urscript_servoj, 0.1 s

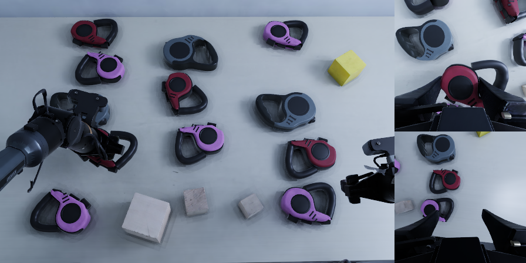R joints -28 66 -32 17 47 -49, 203 -365 129, 33 7 -94, 13 -99 -2, 98. L joints -16 95 -48 0 36 1, 303 221 87, 23 -3 -97, -27 -96 -3, 75. Camera 1 5 851, 40 -2 -92, 0 -100 2
servoj([-0.4971, 1.1586, -0.5639, 0.3047, 0.8259, -0.8568]) # right
rq_move(4) # right
servoj([-0.2745, 1.6584, -0.8376, -0.0051, 0.6202, 0.0232]) # left
rq_move(62) # left

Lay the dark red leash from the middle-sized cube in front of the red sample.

rq_move(1) # right
servoj([-0.0890, 1.6352, -0.7604, 0.0737, 0.5328, -0.1226]) # left
rq_move(166) # left
